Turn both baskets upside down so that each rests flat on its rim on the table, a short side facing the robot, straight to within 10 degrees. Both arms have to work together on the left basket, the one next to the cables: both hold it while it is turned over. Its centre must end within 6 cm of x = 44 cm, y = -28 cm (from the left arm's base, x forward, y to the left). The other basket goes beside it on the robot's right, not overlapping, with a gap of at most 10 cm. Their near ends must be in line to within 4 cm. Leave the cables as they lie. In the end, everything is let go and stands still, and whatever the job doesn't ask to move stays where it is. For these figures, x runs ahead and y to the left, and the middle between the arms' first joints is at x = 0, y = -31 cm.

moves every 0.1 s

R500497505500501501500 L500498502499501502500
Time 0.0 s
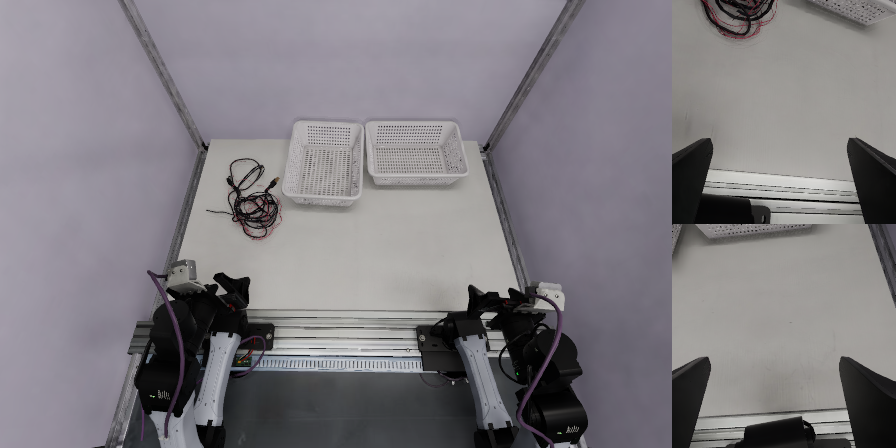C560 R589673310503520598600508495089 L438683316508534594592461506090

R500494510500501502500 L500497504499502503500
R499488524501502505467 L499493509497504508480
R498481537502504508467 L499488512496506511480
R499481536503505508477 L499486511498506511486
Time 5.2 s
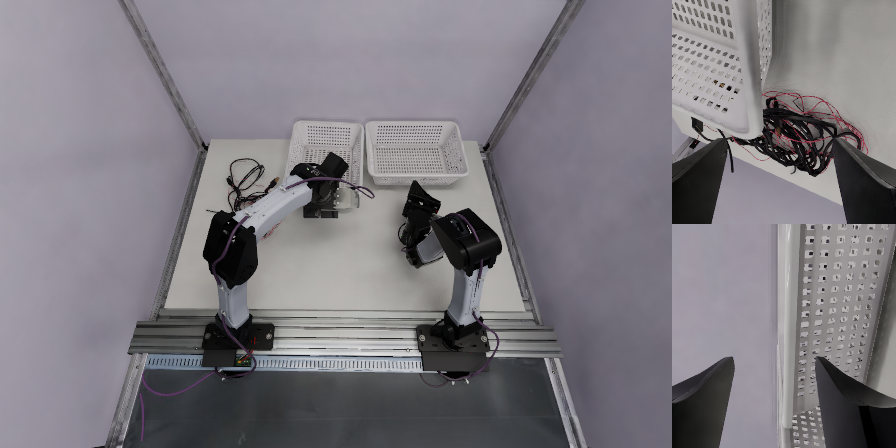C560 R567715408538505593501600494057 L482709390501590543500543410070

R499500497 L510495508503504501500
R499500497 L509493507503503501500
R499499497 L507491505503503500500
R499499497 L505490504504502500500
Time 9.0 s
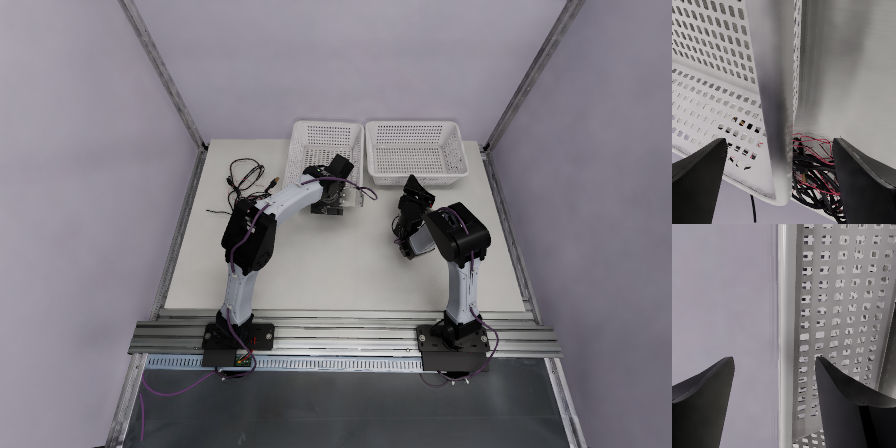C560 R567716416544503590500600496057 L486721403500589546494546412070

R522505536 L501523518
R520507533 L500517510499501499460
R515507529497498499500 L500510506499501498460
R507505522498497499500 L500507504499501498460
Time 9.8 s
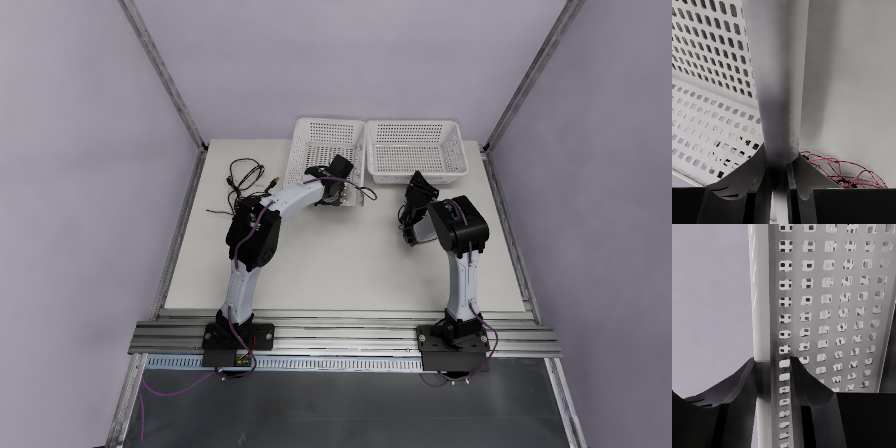C560 R574721426547506588501600493022 L487725406502589546492546412008

R500491508502498500479 L497507502498499499493
R500491508502498500480 L497507502498499499493
R500491508502498500480 L497507502
R500491508 L497506502
R500491508 L496505501
R500491508 L493496499
R500491508 L491487497
R500489507 L486474493
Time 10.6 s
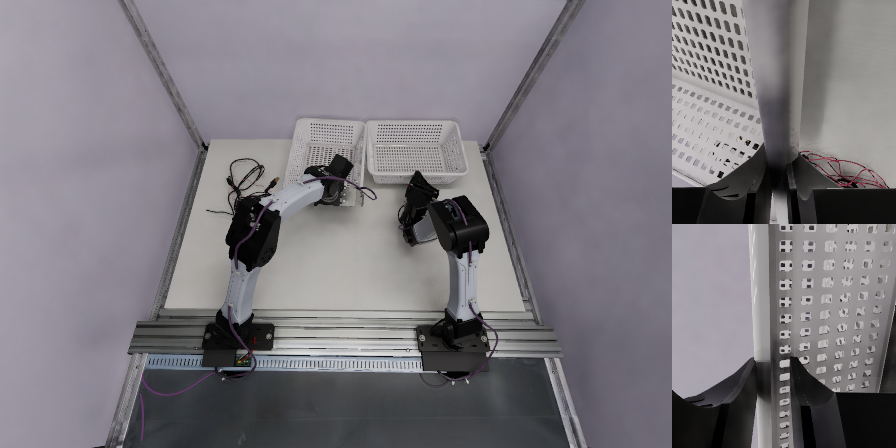C560 R574721426547506588500600493022 L487725406502589545492545411008

R500487506 L483461489
R501487506 L483456489
R501475500 L475441487504498498493
R503463494501498501490 L469431487507497497493
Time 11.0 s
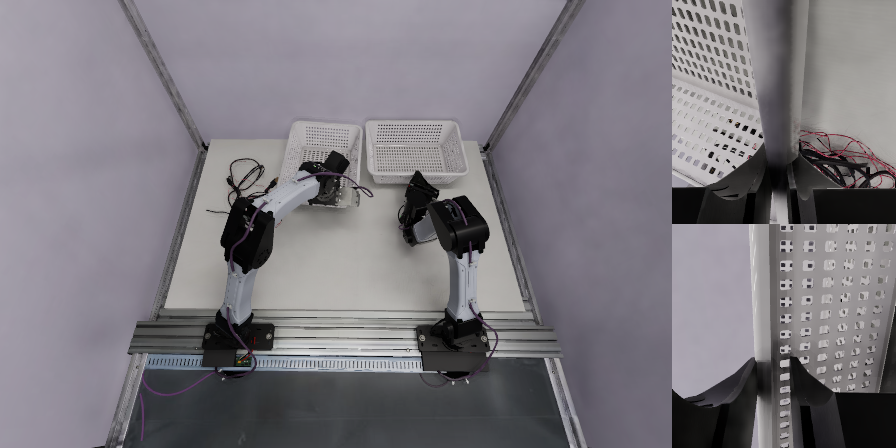C560 R574720426547506588500600493015 L482719402500591541492541409008

R504446486500498500490 L459424487511497497493
R504434482499498499492 L450424486513496497493
R503431480499499495493 L444432483513496499493
R502432480498499491493 L441440482511496500493
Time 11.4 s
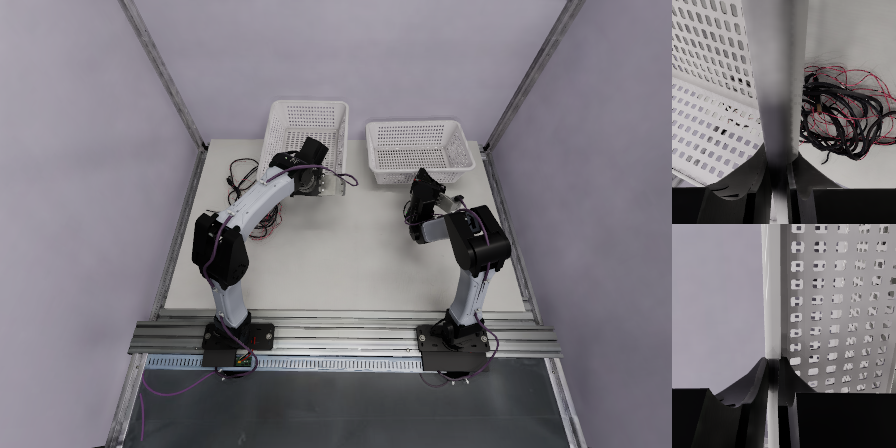C560 R575707421545509589503599488008 L470698397503587550497550414008

R501440482495499486493 L445447483511497501493
R500448483492499481493 L448451484510497501493
R498452483491499477493 L459460487509498501493
R496451484491499475493 L469467490508499501493
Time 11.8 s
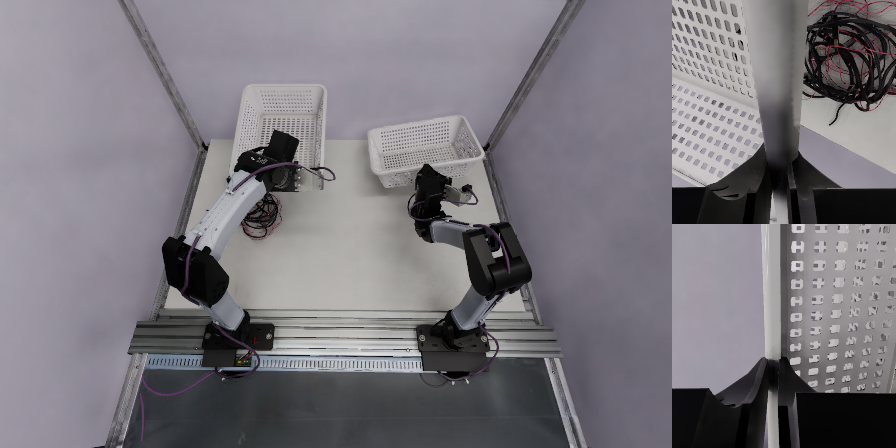C560 R575697415545512589521595477008 L455684393501582557500557418008

R496445486492499475493 L482480494506500501493
R496436488493500475493 L490489497504500501493
R495433489492500474493 L494493499503500500493
R495432489492501474493 L495493499503500500493
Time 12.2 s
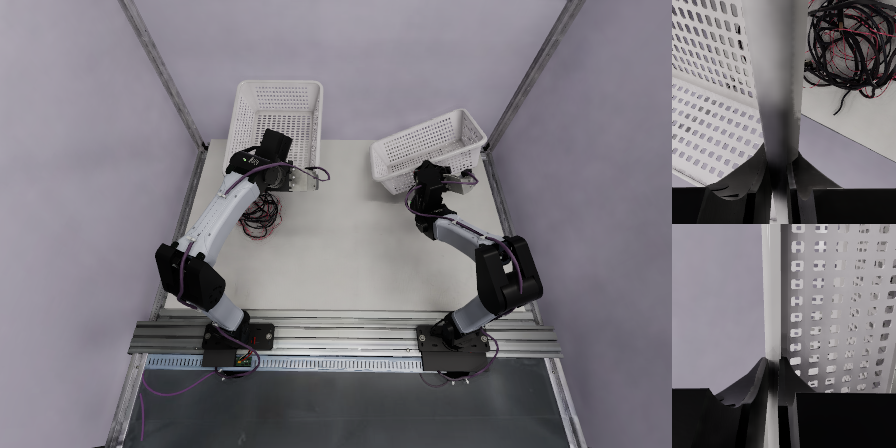C560 R572687412545512589544583466008 L453682392500582557499557418008

R494432488492501474493 L495493500504499499493
R495431487492502474493 L496492501504499499493
R496432486492502474493 L496492501504499499493
R497433486492502475493 L496492501505499499493
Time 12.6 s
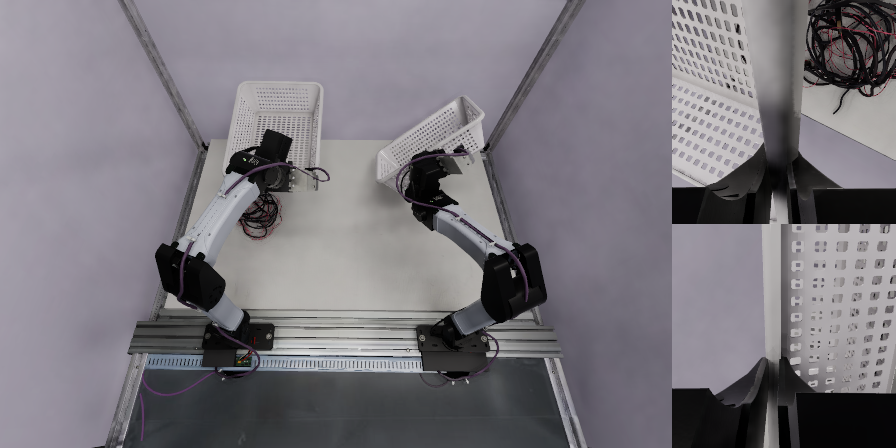C560 R568676411545511589562567460008 L453683391500582557498557418008

R500440485491502475493 L496492502505499499493
R502447485491503475493 L496492502505499499493
R504458486490503474493 L496491502505499499493
R504465487489503474493 L496491502505499499493
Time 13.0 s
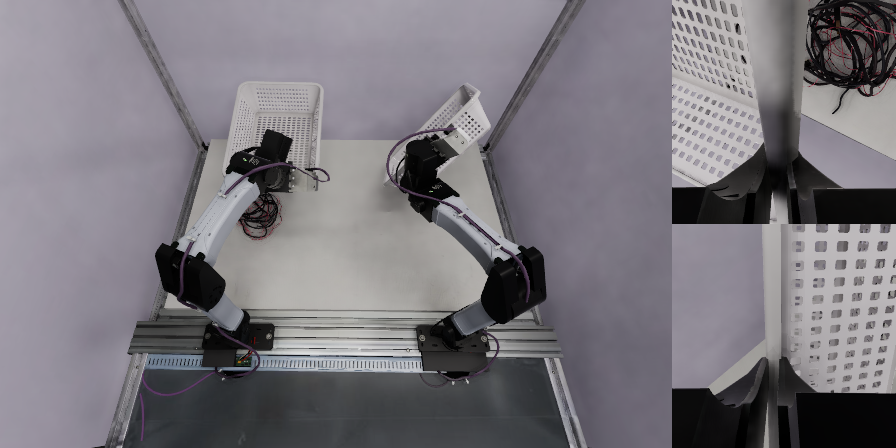C560 R565664409547511588578542454008 L453683391500583556498556417008

R504471489488503474493 L496491502505499499493
R503474491488503474493 L496491502505499499493
R502478493487503474493 L496491502505499498493
R502480493486503474493 L496491502505499498493
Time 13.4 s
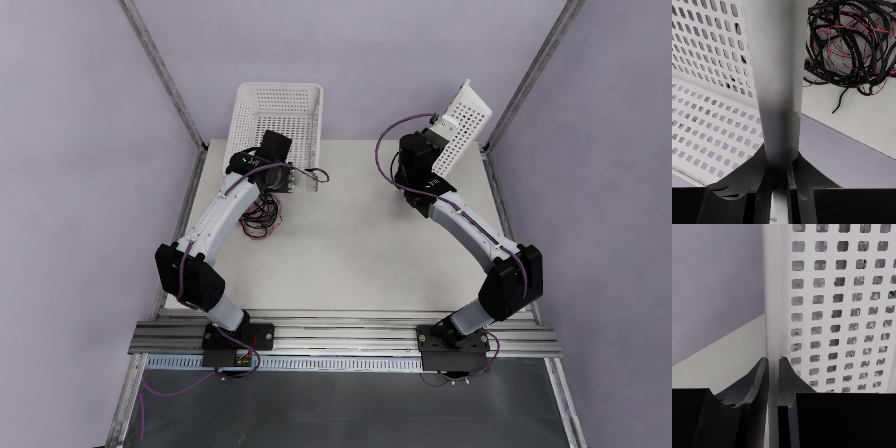C560 R564661408549511587585519450008 L452683391499583556498556417008

R502479492486503474493 L498490503505499498493
R503477491487503474493 L500491504505499498493
R503479491487503474493 L501492504504499498493
R504481491486503474493 L501492504504499499493
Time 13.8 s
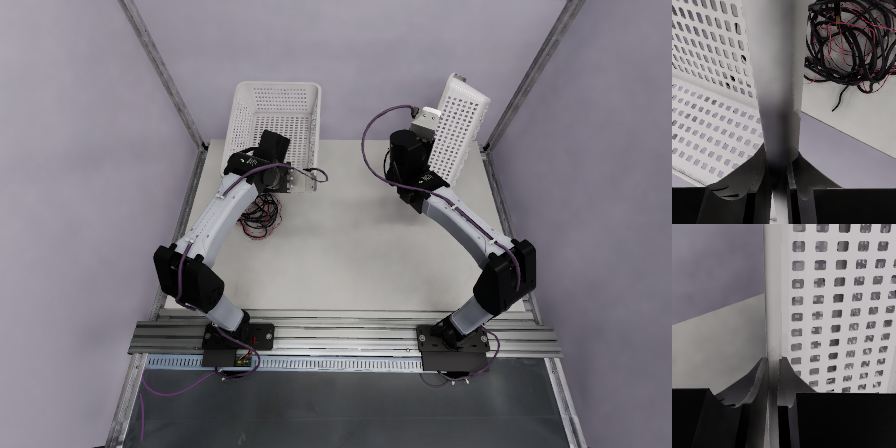C560 R562660407551511585586488450008 L452682391499582557498557418008

R504485492485503475493 L501492504504500499493
R504487492484504475493 L501492504504500499493
R504489492483504475493 L501492504504500499493
R504490492483504475493 L501492504504499498493
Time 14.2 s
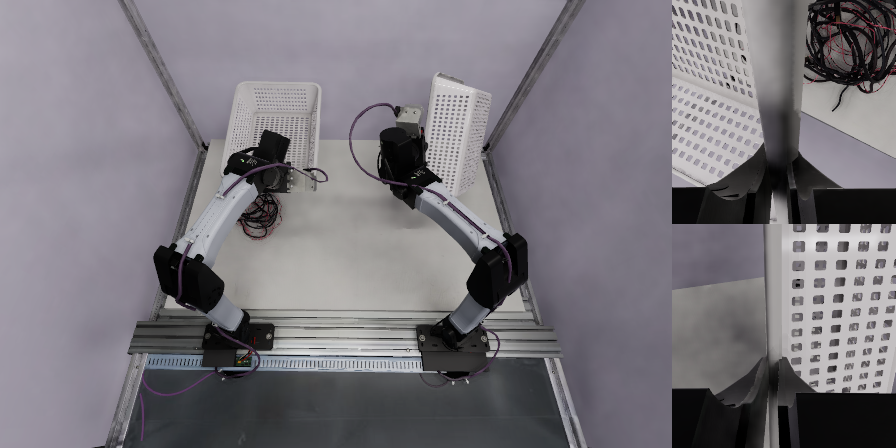C560 R561661407553513584581462455008 L452682391499582557498557418008

R505491491483504474493 L501492504504499498493
R505491490483504474493 L501493504504499498493
R506491490483504474493 L501493504504499499493
R505490490483504474493 L501492504504500499493
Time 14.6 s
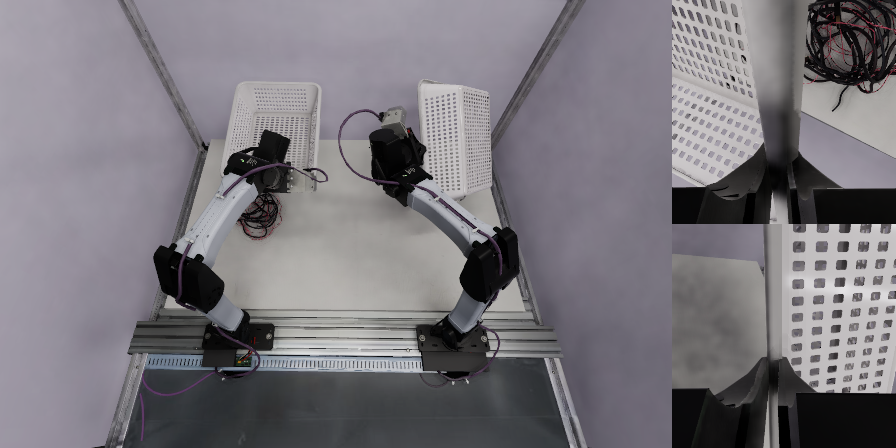C560 R560664406556515582570438464008 L452682391499582557498557418008

R506492490482504475493 L501493504504500499493
R506495490481504475493 L501493504504499498493
R505499490480504475493 L501493504504499498493
R505503490480504475493 L501493504504499498493
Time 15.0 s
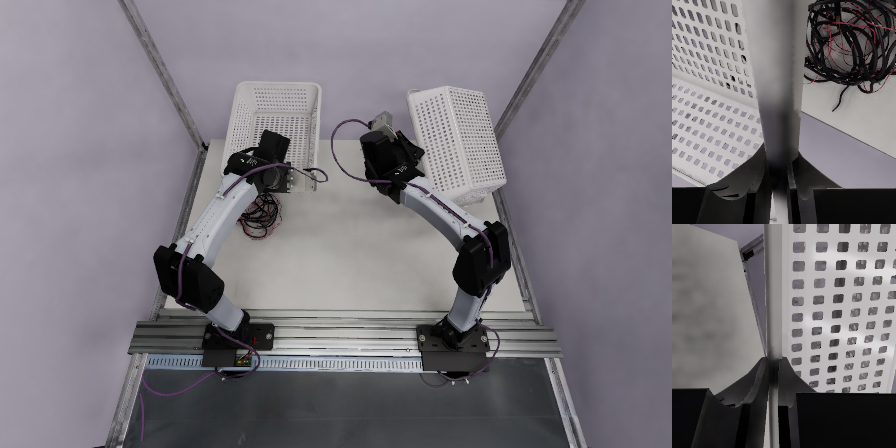C560 R559668406558518579556420478008 L452682391499582557498557418008

R505505489479504475493 L501493504504499499493
R506506489479504475493 L501493504504500499493
R506503489481505476493 L501493504504500499493
R507500489483505477493 L501493504504499499493
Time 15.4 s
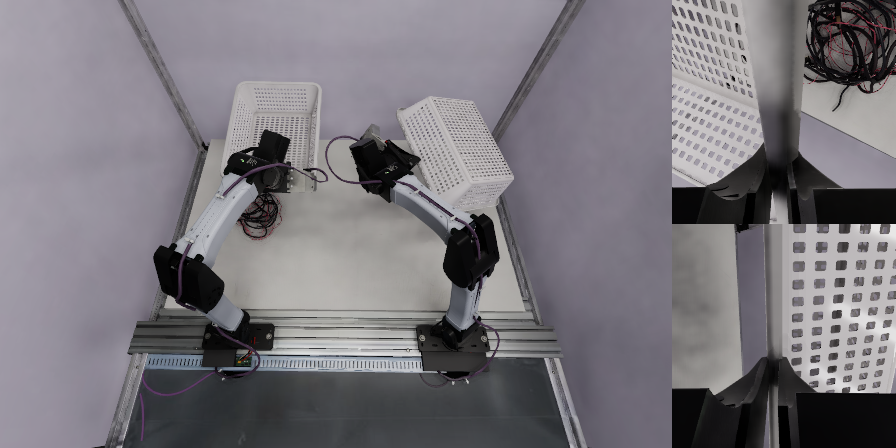C560 R558676406561524576540409497008 L452682391499582557498557418008

R508495489487505480493 L501493504504499498493
R509491488489505481493 L501493504504499498493
R509487489491505483493 L501493504504499499493
R508485490493505483493 L501493504504499499493
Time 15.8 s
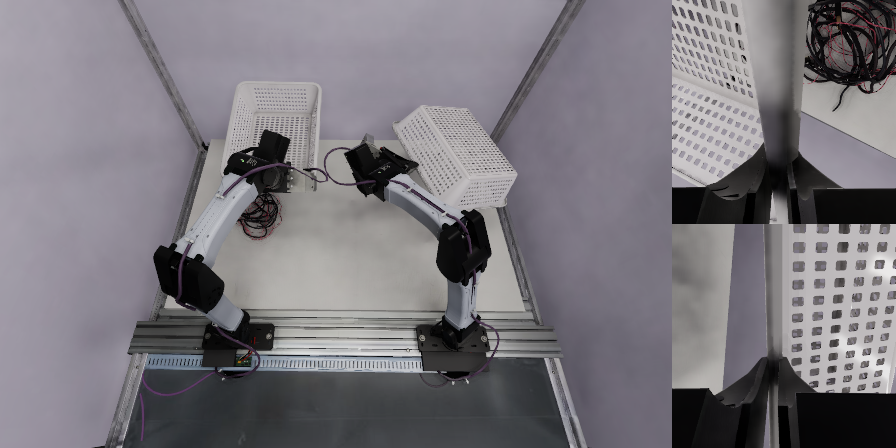C560 R557681405563527573530405510008 L452682391499582557498557418008

R508483491495505485493 L500493504504499499493
R508483490496505485493 L501493504504500499493
R508482491496505485493 L501493504504499499493
R508481491498505486493 L501493504504499499493
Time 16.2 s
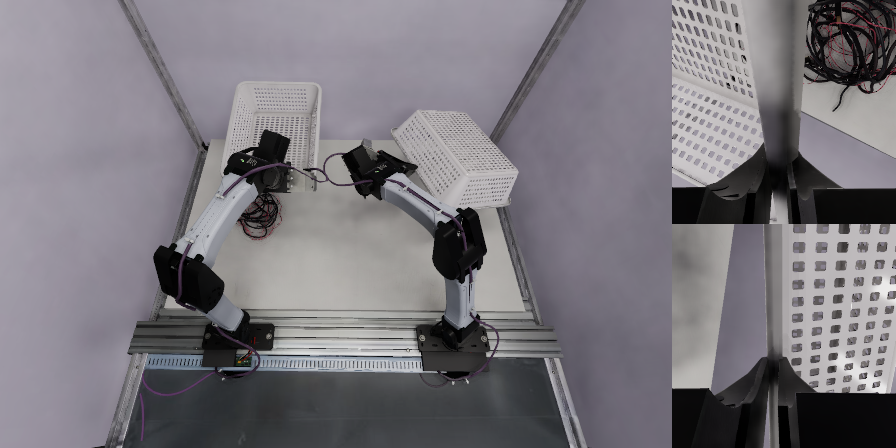C560 R557684405564529571525405517008 L452682391499582557498557418008

R507480491498504486493 L501493504504499498493
R508478491500504487493 L501493504504499499493
R508476492501504488493 L501493504504499499493
R508476492502505489493 L501493504504499499493
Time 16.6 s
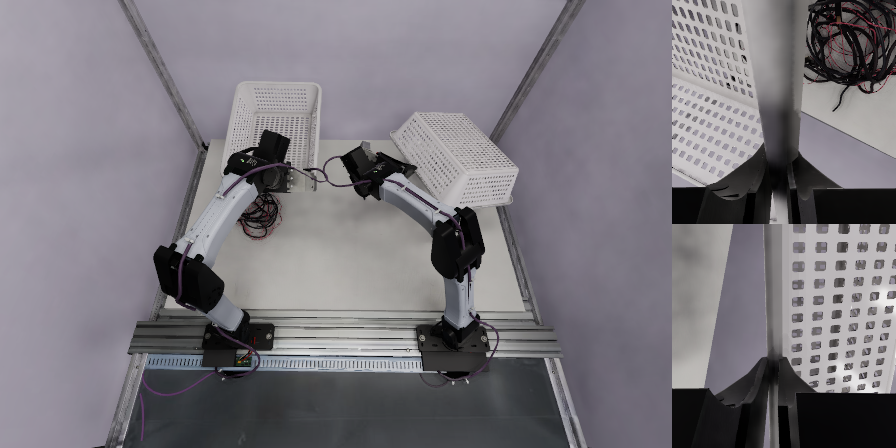C560 R557684405564529571522404520008 L452682391499582557498557418008

R508476492503505490493 L501493504504499499493
R508476492503505490493 L501493504504500499493
R508476493504505490493 L500493503504500499493
R508475493504505491493 L500494502503500499493
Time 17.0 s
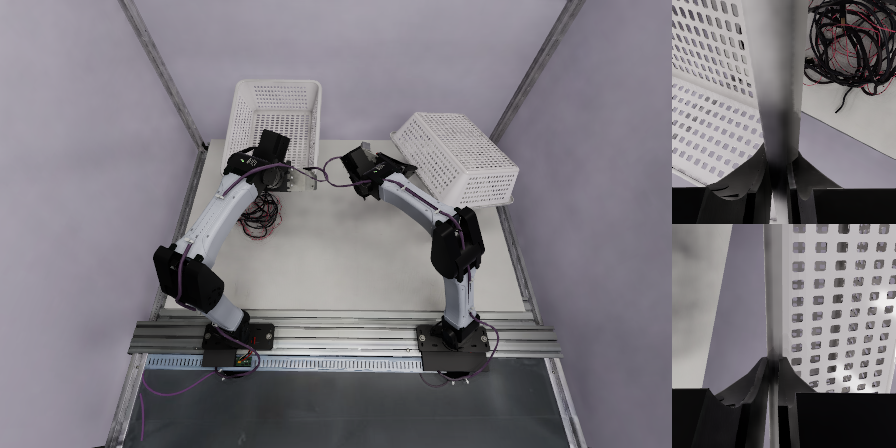C560 R557684405564530570521404521008 L452682391500581558499558419008

R508475493504505491493 L500495501
R508476493504505491493 L500497501
R508475493504505491493 L500498501
R508475493504505491493 L500498501
R508476493504505491493 L500498501
R508475493504505491493 L500498501
R508475493504505491493 L499498501
R508475493504505491493 L500498501
R508476493504505491493 L499498500
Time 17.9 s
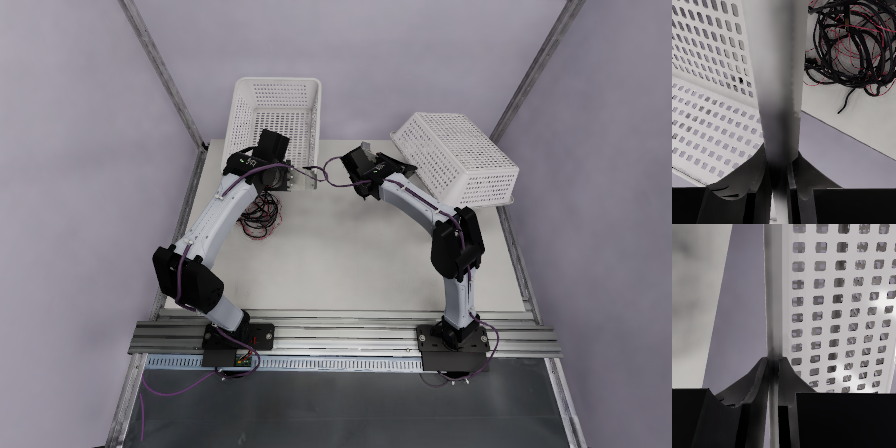C560 R557684405565529570521404520008 L452681392500581559499559419008

R508475493504505491493
R507477493504505491493
R507479493503504492493
R506480494503504492493
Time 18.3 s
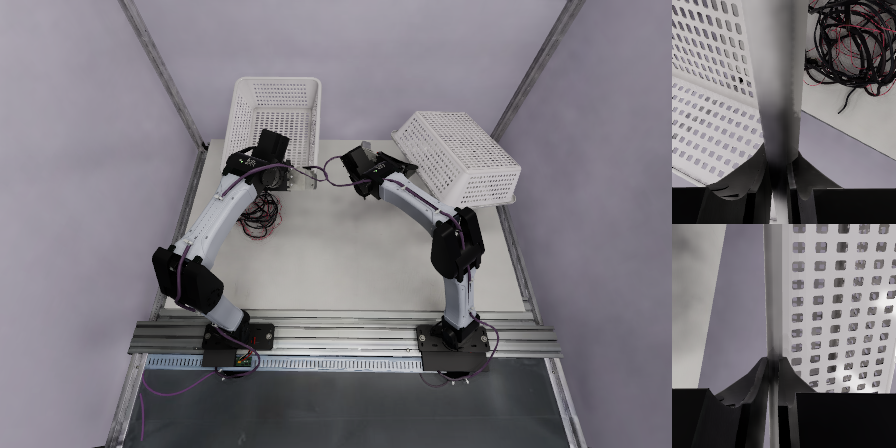C560 R558683404565528570520404520008 L452681392500581559499559420008

R506481494503504492493
R506481494503504492493
R506481494503504492493
R506481494503504492493
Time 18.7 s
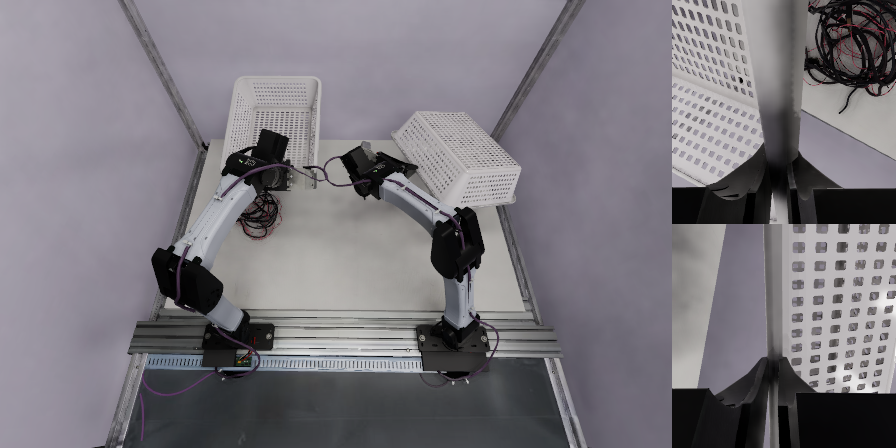C560 R558683404566528570520404520008 L452680392501580560499560420008

R506481494503504492493
R506482495503504493493
R506486496503503494493
R504491497502502496493
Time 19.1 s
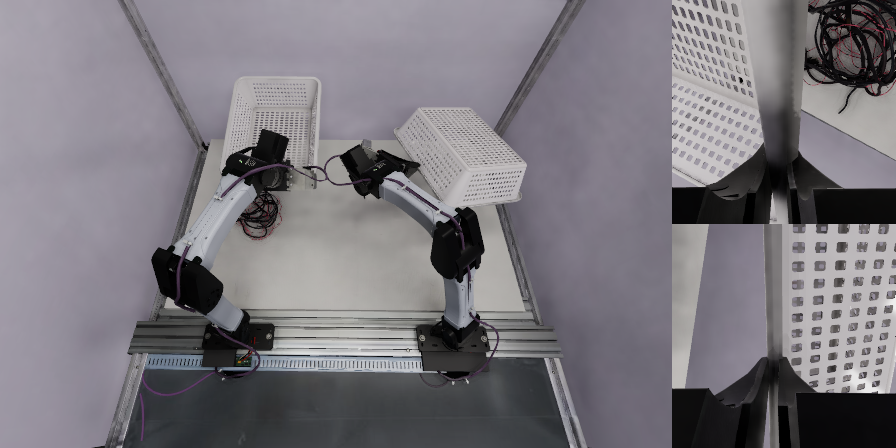C560 R558680404568524569516403518008 L452681392500580560499560420008

R504494497501502497493
R503496498
R503496498
R502496498
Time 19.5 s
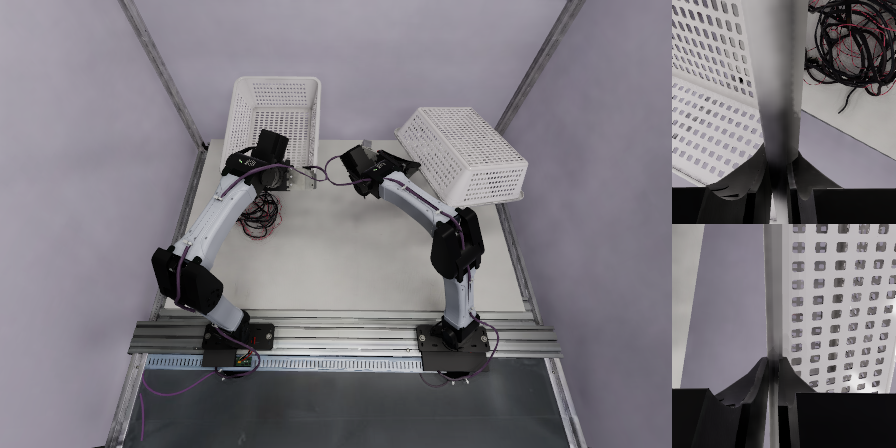C560 R558679403568524569515403519008 L452681392500580560499560420008

R502496498
R502496498502501499493
R502497499503501499493
R502497499
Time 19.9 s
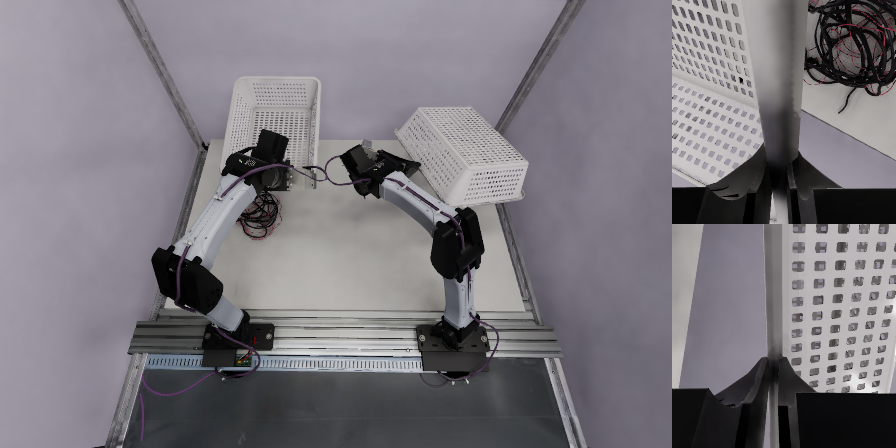C560 R558679403568523569514403519008 L452681392500580560499560420008

R502500499503502500493
R503504499502503501493
R503513501502505503493
R503522504502507505493
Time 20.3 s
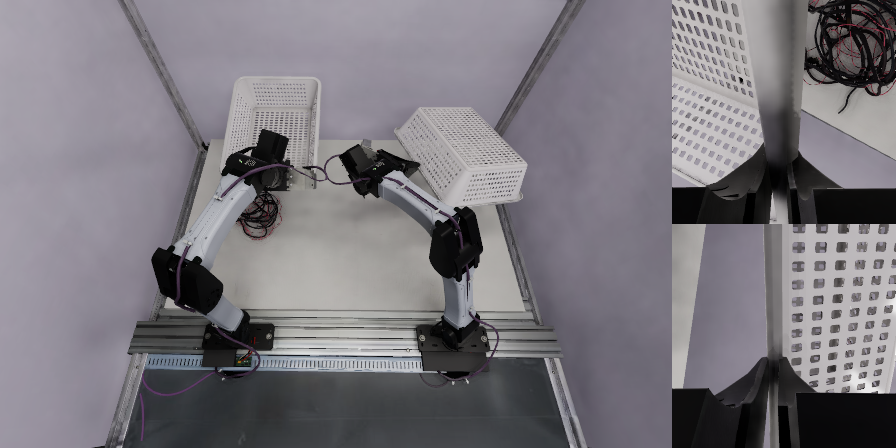C560 R558680404569524568516403517008 L452681392500580560499560420008

R504531505503510507493
R507537504502511509493
R510538501503512509493
R513538499502513510493
